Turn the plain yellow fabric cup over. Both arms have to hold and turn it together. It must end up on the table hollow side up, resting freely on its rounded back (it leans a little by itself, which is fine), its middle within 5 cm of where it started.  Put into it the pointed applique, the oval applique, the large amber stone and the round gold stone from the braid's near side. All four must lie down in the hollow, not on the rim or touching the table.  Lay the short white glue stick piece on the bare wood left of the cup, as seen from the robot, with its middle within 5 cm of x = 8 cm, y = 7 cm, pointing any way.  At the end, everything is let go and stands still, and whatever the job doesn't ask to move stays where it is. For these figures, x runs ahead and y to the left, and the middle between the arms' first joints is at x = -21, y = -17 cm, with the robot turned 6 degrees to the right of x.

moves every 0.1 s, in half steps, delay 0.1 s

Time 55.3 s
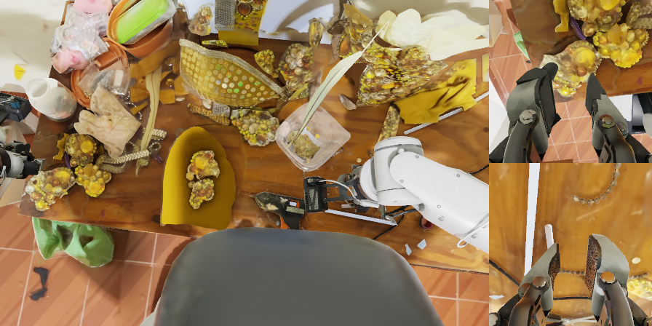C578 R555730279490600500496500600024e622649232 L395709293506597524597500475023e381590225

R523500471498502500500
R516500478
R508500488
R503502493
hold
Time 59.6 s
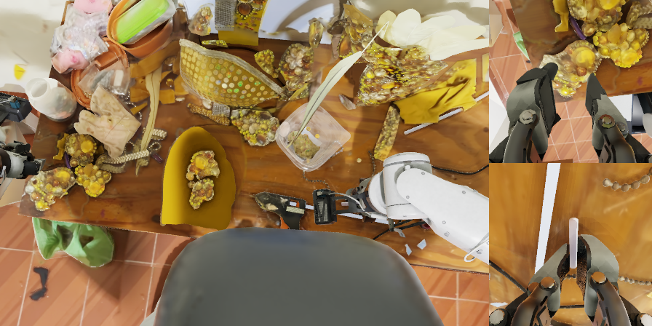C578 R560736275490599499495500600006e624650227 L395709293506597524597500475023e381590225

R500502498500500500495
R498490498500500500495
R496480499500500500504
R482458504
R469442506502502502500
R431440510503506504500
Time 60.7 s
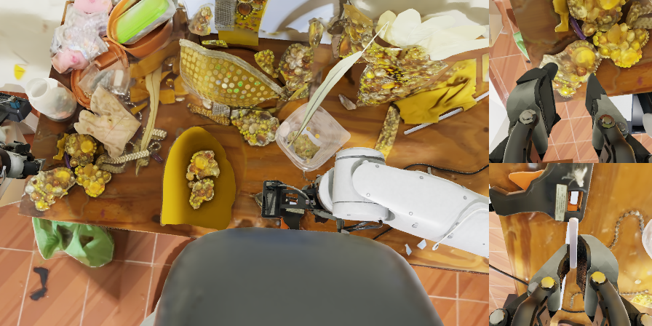C578 R530721274486599501508500600006e611651245 L395709293506597524597500475023e381590225

R345482498501508506500e385502588
R344486496501506506500e375494578
R347488502503504504500
R345488498501504504500
R344490496501506504500
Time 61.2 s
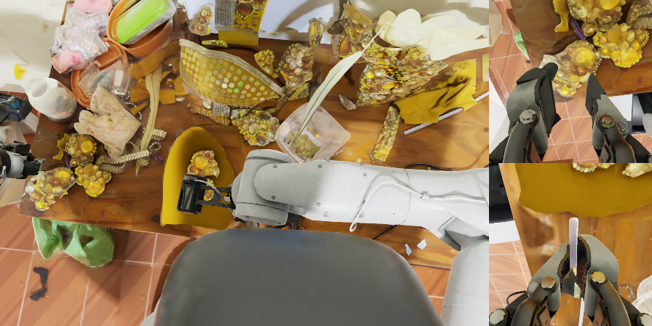C578 R492718274482598503517500599006e581653263 L395709293506597524597500475023e381590225

R344490494501506506500e358486522
R346492496501506506500e359478510
R351494501503506504500
R367516498
R385538494501504504500
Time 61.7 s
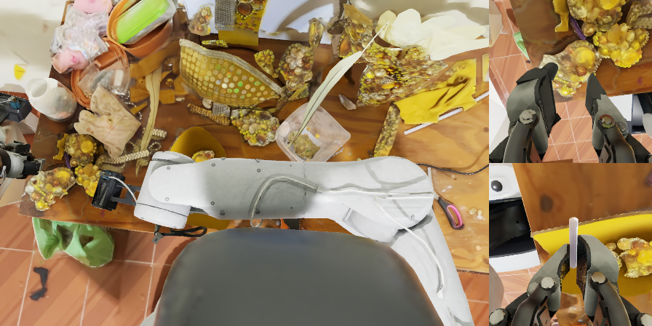C578 R454718274478597505524501597006e548652266 L395709293506597524597500475023e381590225

R424558495
R452566495
R477556498
R489542498
R496526499
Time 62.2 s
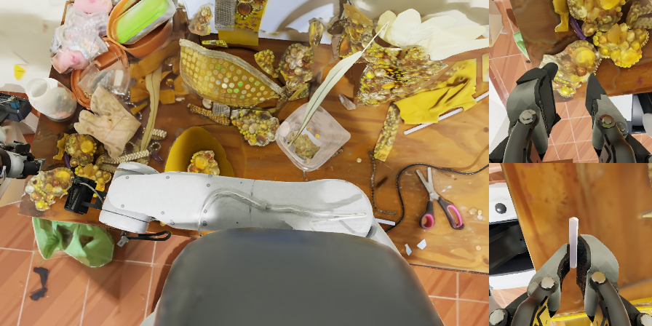C578 R440732274477597505525501597006e531658259 L395709293506597524597500475023e381590225

R498514500
R498504502
hold
hold
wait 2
R500498500500500500515
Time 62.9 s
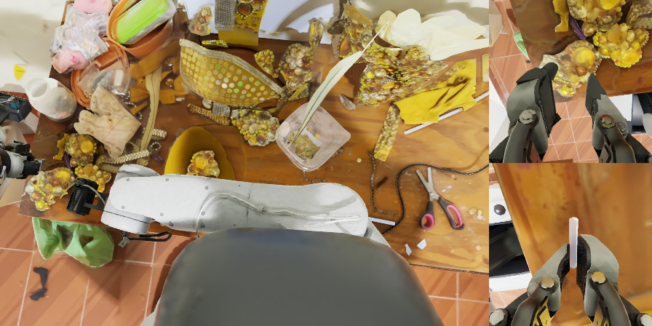C578 R440735273477597505525501597006e530659258 L395709293506597524597500475023e381590225

R499496496500500500515
R502474498500500500511
R504452497
R504428501
R507412503
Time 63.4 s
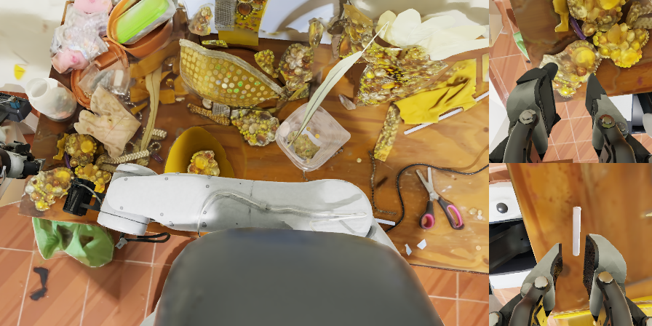C578 R440729273477597505525501597019e531657259 L395709293506597524597500475023e381590225

R503428505
R503452504
R504478501
R500490502
R502498500
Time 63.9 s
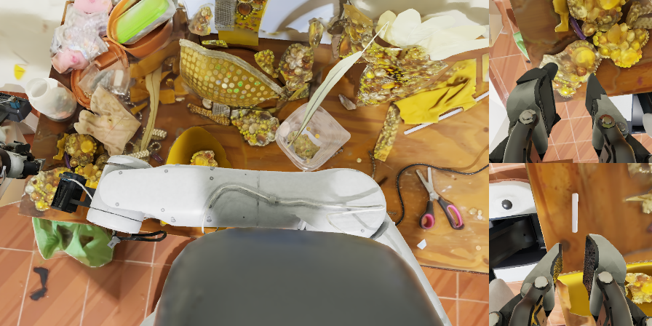C578 R441716273477597505525501597019e533651262 L395709293506597524597500475023e381590225

hold
hold
hold
hold
hold
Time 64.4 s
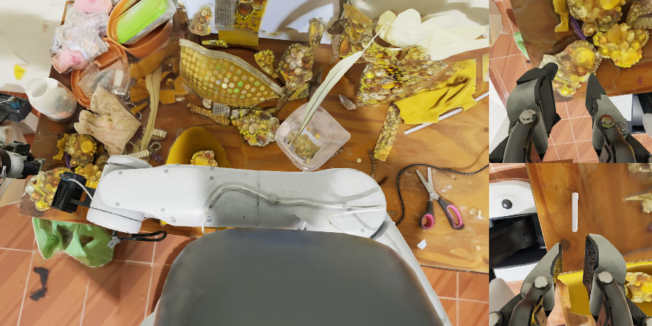C578 R441716273477597505525501597019e533651262 L395709293506597524597500475023e381590225

hold
hold
hold
hold
hold
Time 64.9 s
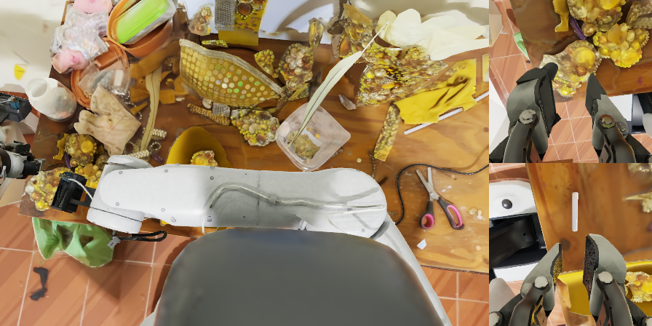C578 R441716273477597505525501597019e533651262 L395709293506597524597500475023e381590225

hold
hold
hold
hold
hold
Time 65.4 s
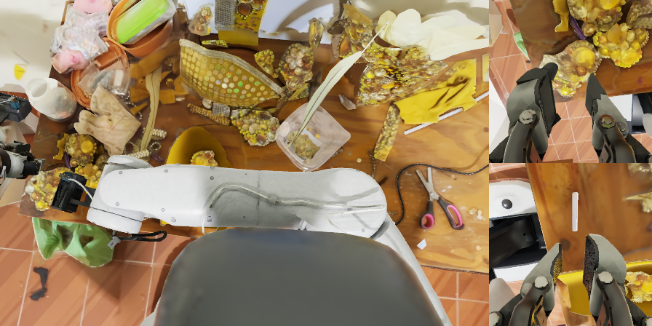C578 R441716273477597505525501597019e533651262 L395709293506597524597500475023e381590225

done
